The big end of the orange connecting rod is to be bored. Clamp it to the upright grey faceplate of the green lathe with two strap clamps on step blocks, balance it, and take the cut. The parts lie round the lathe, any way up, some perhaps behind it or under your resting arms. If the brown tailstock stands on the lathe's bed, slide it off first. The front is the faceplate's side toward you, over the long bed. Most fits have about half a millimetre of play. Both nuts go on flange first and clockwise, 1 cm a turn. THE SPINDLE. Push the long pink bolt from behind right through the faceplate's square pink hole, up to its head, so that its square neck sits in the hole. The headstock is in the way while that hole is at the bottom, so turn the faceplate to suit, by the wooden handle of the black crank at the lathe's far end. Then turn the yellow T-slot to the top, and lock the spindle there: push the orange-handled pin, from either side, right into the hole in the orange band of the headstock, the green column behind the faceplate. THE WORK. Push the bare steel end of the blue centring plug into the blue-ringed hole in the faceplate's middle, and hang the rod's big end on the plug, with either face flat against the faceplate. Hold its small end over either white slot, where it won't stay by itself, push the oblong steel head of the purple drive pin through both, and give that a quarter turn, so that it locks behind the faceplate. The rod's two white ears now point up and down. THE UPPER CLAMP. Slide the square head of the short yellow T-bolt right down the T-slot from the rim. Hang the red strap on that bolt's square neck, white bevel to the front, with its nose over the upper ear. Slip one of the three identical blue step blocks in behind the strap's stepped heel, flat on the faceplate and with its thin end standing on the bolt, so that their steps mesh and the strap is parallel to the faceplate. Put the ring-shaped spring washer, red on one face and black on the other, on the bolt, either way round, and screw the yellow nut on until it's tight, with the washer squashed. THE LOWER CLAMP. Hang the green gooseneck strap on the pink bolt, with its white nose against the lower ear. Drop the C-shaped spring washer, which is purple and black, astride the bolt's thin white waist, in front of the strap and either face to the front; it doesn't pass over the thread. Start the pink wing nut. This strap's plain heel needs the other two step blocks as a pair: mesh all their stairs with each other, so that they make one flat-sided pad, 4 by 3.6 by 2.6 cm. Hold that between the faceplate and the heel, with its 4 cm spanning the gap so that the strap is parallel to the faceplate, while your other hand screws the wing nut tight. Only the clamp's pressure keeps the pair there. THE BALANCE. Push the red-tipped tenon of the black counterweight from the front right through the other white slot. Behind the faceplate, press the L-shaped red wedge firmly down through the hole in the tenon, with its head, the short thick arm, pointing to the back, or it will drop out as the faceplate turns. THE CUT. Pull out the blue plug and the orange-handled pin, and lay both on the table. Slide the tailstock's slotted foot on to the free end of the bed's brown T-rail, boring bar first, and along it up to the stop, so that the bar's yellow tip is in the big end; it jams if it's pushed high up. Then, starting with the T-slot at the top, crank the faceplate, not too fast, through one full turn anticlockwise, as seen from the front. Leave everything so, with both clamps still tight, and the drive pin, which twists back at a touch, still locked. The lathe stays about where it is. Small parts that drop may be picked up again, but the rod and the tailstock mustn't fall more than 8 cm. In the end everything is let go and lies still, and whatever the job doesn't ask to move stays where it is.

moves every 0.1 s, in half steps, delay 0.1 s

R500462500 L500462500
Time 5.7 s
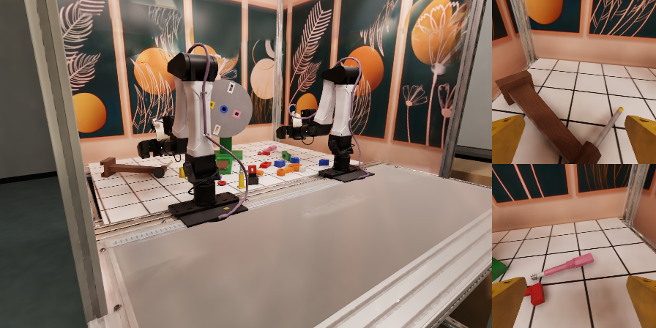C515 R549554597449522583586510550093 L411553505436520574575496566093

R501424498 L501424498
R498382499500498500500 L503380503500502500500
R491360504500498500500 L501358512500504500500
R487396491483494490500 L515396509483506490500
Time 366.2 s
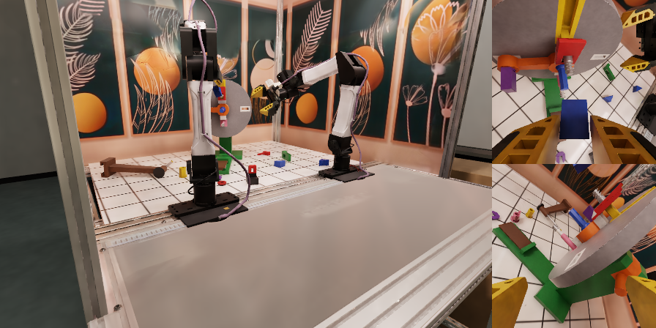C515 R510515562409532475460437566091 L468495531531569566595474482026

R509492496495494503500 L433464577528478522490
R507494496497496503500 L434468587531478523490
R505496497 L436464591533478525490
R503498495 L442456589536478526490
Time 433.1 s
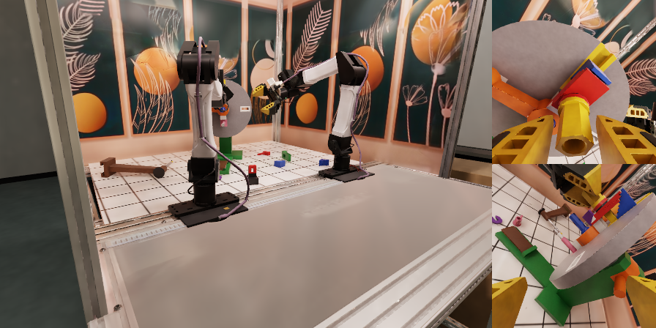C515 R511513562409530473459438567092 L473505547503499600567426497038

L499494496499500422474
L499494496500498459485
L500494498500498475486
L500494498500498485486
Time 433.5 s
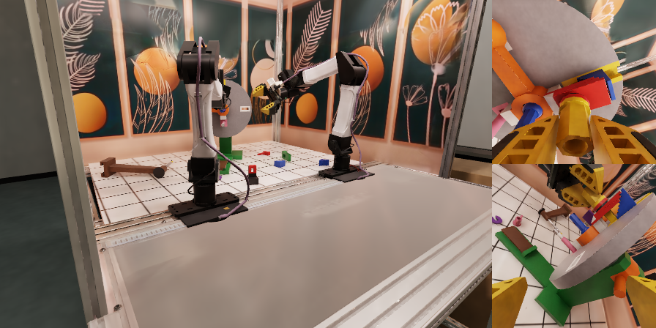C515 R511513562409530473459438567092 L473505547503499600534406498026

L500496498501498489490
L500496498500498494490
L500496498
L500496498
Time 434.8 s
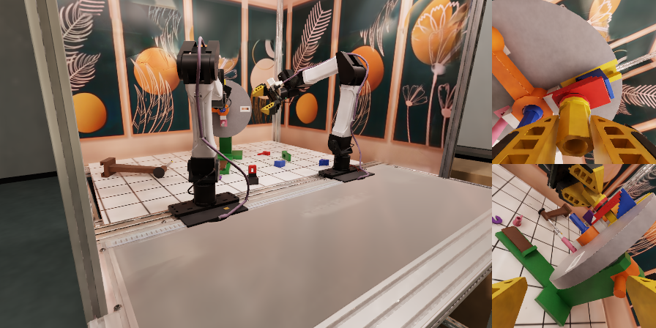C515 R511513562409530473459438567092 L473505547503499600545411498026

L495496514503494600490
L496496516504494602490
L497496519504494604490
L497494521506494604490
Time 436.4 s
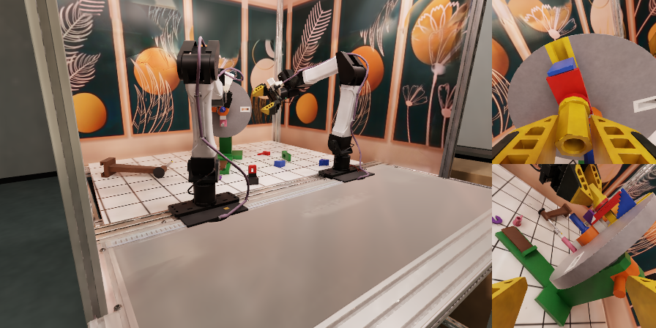C515 R511513562409530473459438567092 L473505547501500600595532499026

hold
R508508498494512491487 L502500501500502500527
R515516494488524485487 L502500501500502500527
R525522494480536478479 L502502475500502500519
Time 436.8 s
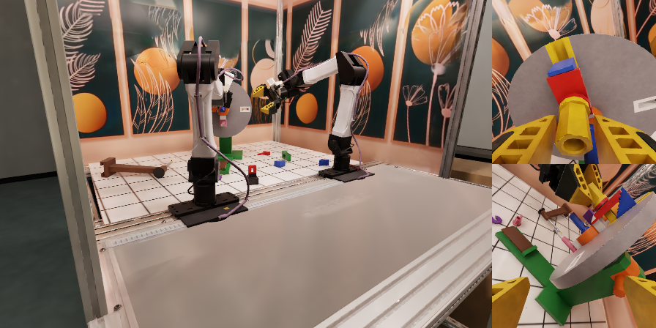C515 R511514562409531474460439568084 L473505547500500600595532500042

R532524496479544476486 L503504448
R532524498478548477479 L510510427494504491500
R533532502476550477485 L520514425487504483500
R534538506472554478478 L531526445476506471507
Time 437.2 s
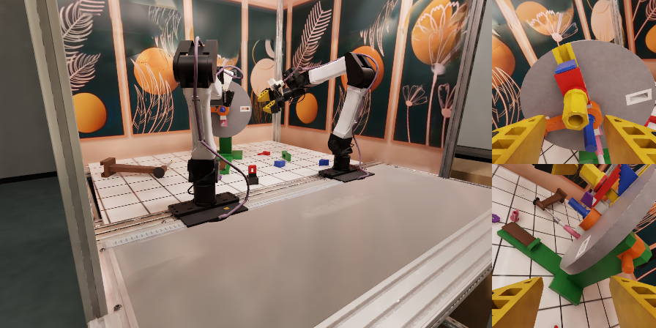C515 R516517561409539490470450581053 L474501537501498600596529500052

R535538508472554478486 L536546462465506461507
R537538507473556482492 L536562478458506457507
R539538509473556484500 L537564484458504455500
R542540510471558485500 L538548486459502453505
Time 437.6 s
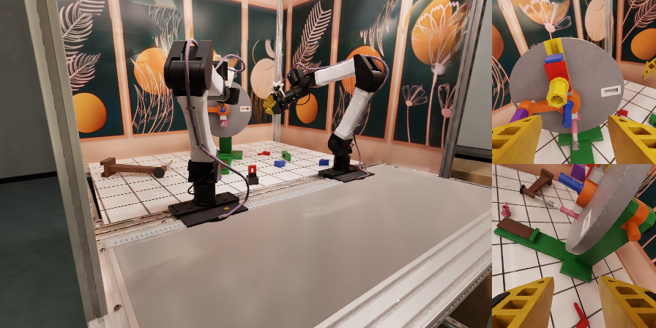C515 R520521561411546504484461591040 L479505531505509600599514494061

R542538512472558487500 L540530486465500451500
R542540512472558489500 L542522485467500451500
R546542509472558489500 L544528485467502451500
R546544509473558490500 L548534488467502451500
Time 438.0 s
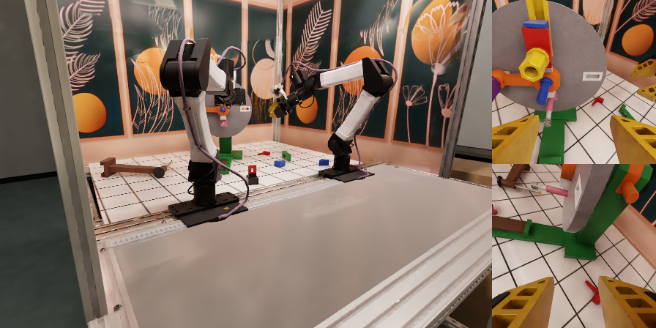C515 R526526561417553519505474596039 L486510528509524597599490493064

R546542509473558492500 L551536491467502451500
R547544507473560492500 L559538495469506450500
R547544507473560492500 L562542501469506450500
R547544505473560492500 L569550505469510450500
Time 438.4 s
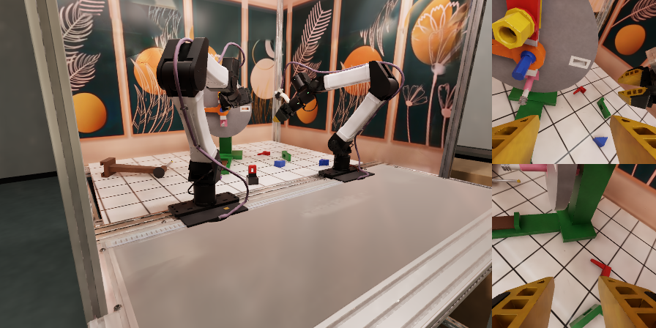C515 R531532560426560530528486595039 L492513526516533593594467496064

R549546506473560492500 L576554507468512448500
R548548502473560492500 L580552506468514448500
R549550500475560490500 L582550506468516448500
R549550498475560490500 L586550507470518448500
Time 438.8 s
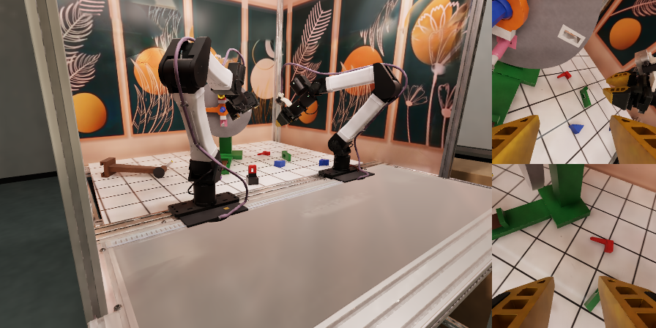C515 R536539559437568538549498587039 L501521526526541588584446500064

R551550497477562489500 L589548510472518447500
R553550497479562489500 L592548522475516453500
R552552495478562487500 L593550532479516458500
R544540501487548489500 L570536530486512470500
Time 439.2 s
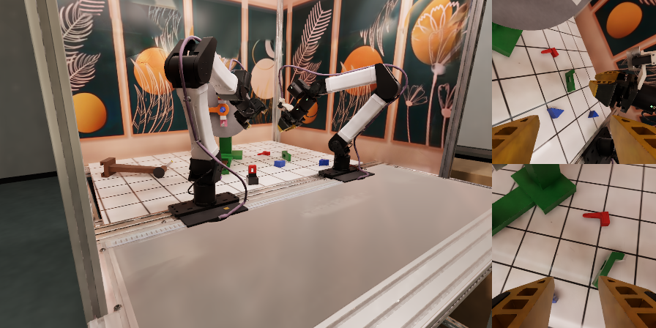C515 R541545557450576542569506572039 L511529526539546580570429506064

R544544501487550489500 L547512521496510478500
R548548500488552486500 L529486515504508484500
R549558498488556485500 L524482514507508488500
R551560499490556484500 L521490511504508493500
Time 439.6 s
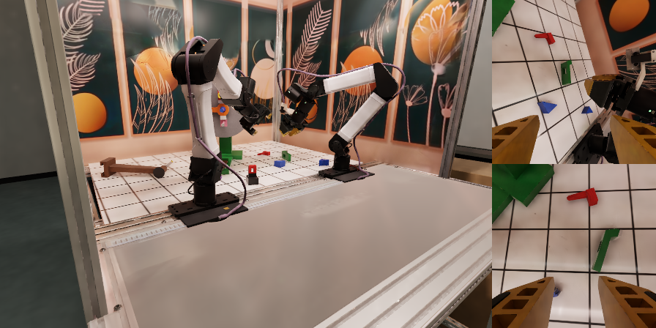C515 R545551555462582543583509556039 L516533528544547577564424509064

R546546503495548487500 L519494510502508493500
R538538511499538490500 L517496510503506495500
R531532515502530491500 L512498507
R527532516504524491500 L506494507
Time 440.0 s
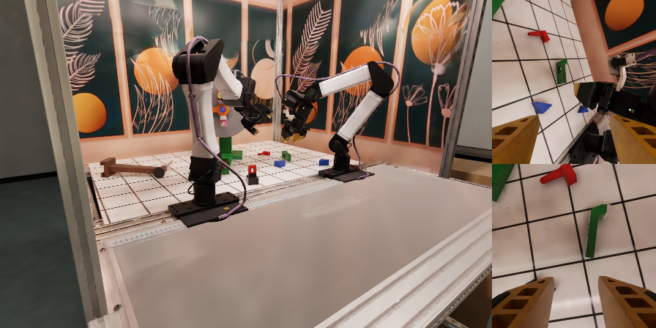C515 R549558554475586544592508538039 L518533529547545576562422507064

R523526517504520493500 L503494503
R518520520507518494500 L502496501
R514516521509516496500
R514516523509516496500 L500504500
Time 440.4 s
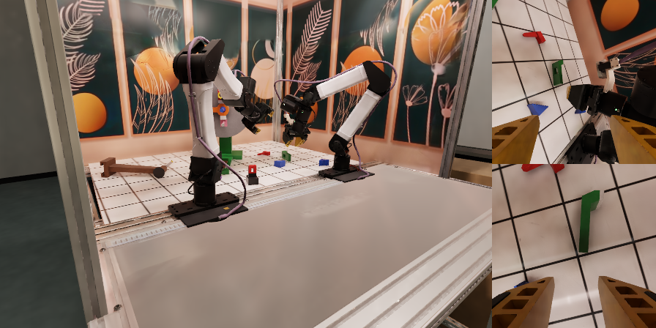C515 R551562554480588542594506533039 L519532530548543576561421505064

R514516523510516498500 L498504500
R512512522510514498500 L498504500
R512506522510512498500
R511502520510510498500
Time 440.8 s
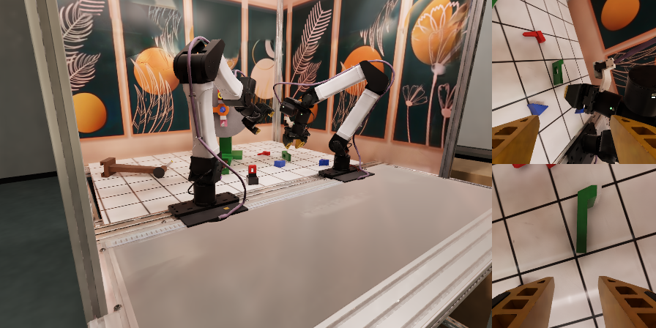C515 R551564554482589542595505530039 L519532530548543576561421505064

R511500520512508497500
R513500519512508497500
R513500519512508497500
R510500516510508498500
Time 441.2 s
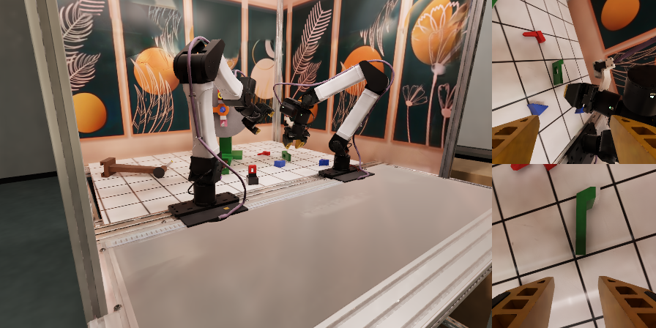C515 R551565555483588544596505529039 L519532530548543576561421505064

R507496513506506499500
R504496507
hold
hold
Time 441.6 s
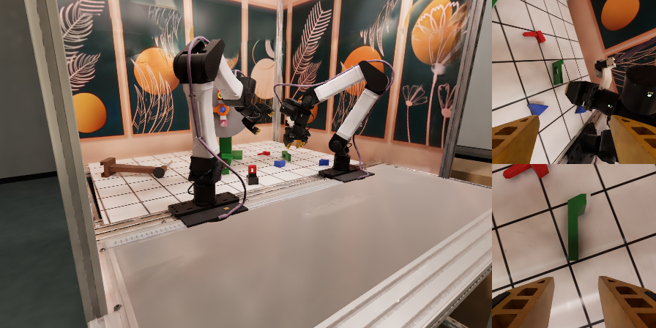C515 R553564557485587547597503526039 L519532530548543576561421505064

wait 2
R496506501
R495510503
R494514508
R494518508
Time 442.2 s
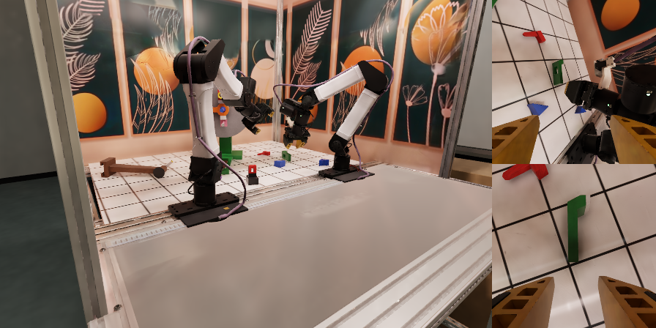C515 R552565558485587547597503525039 L519532530548543576561421506064

R494520508
R493520506
R492520508
R491518506
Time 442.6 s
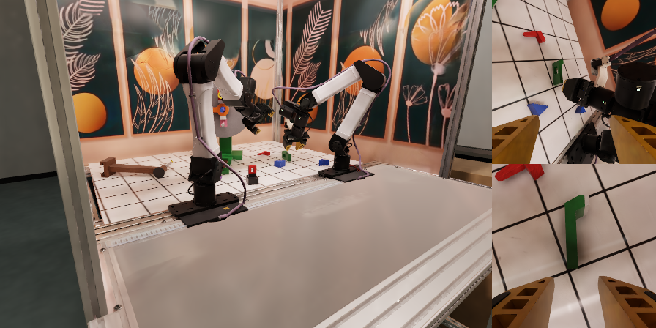C515 R552567559486587548597503523039 L519532530548543576561421506064

R491520506500494500500
R489520505500492500500
R489520507498492500500
R489518507498492500500
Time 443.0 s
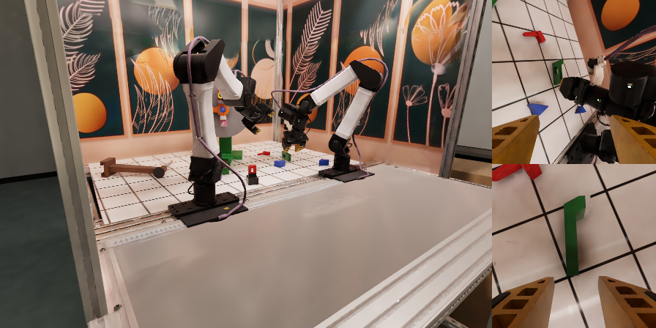C515 R552570561486586548597503523039 L519532530548543576561421506064

R491514504498492500500
R490516501498492500500
R490518501496492501500
R490522502496492499500
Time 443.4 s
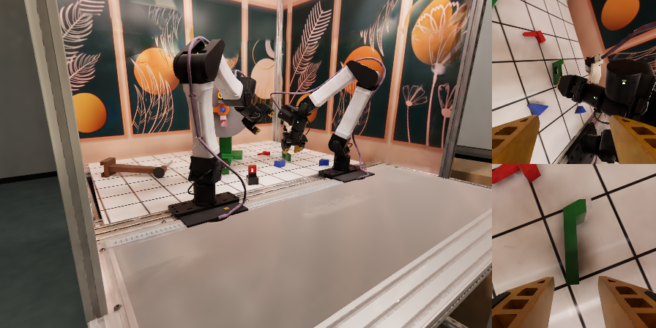C515 R551571563486586549597503522039 L519532530548543576561421506064

R490522502496492499500
R490522501496490501500
R490522501496490501500
R488522503496492501500
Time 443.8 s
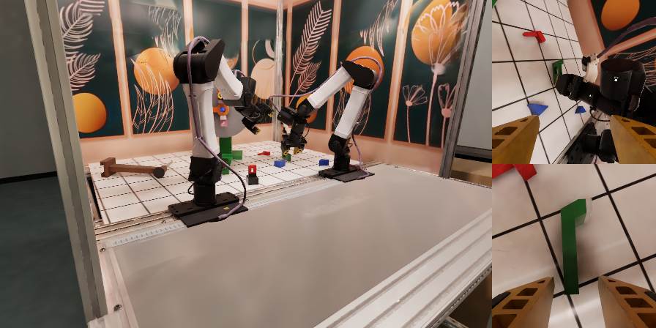C515 R551574564487586549598502522039 L519532530548543576561421506064

R486522502496490501500
R486520502496490501500
R487516499497490503500
R489510497495492503500
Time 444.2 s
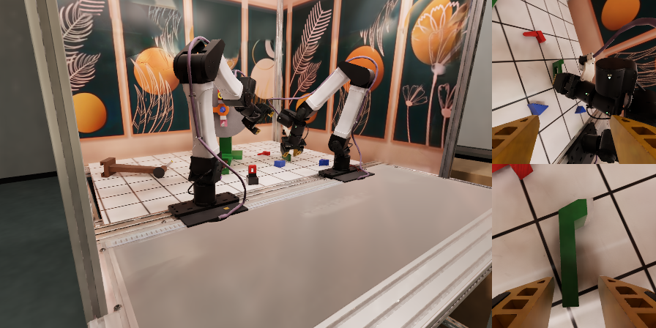C515 R551576565488586550598501522039 L519532530548543576562421506064

R490508492494492501500
R491508490494490501500
R491508490494490501500
R491508490494490501500
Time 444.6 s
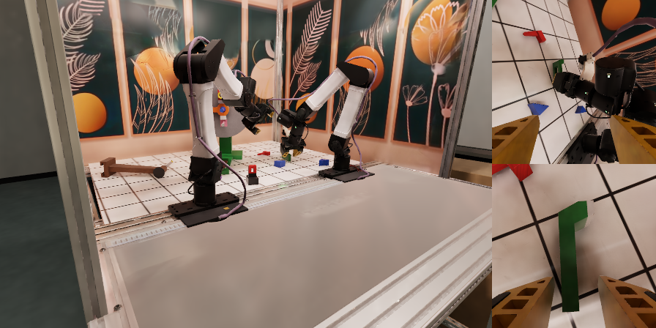C515 R551577566487586550597502522039 L519532530548543576562421506064

R494506491494492501500
R497506495496496501500
R499504496
hold
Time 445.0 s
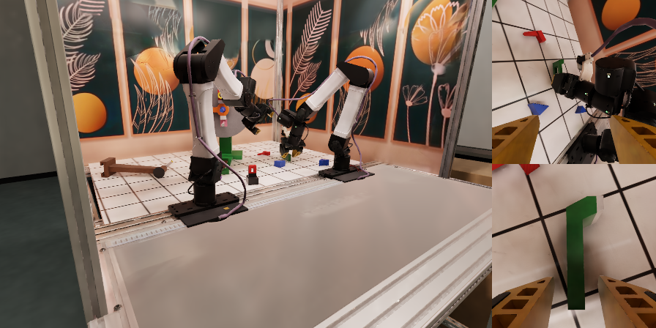C515 R550577565485587548597503526039 L519532530548543576562421506064

hold
hold
R500500500500500498466
R500500500500500498466
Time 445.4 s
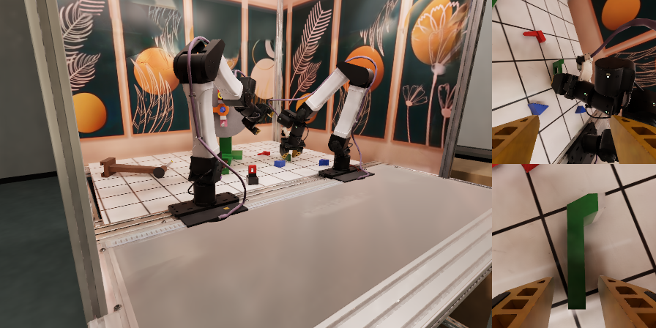C515 R549578565484587547597503526031 L519532530548543576562421506064

R500500500500500500484
R500500500500500500494
R500500500500500500494
R500498500500500500493
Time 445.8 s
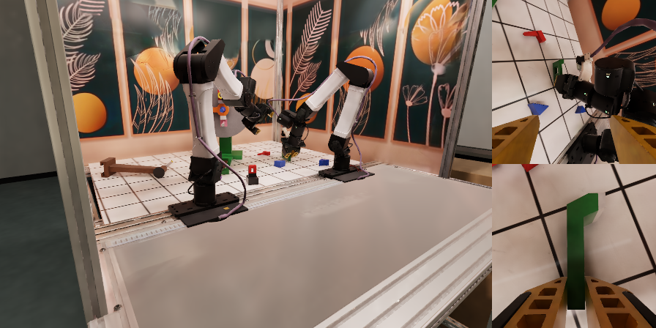C515 R550578565484587547597503526013 L519532530548543576562421506064

hold
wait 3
R498472499
R495444495500498500490
R482416478501488510490
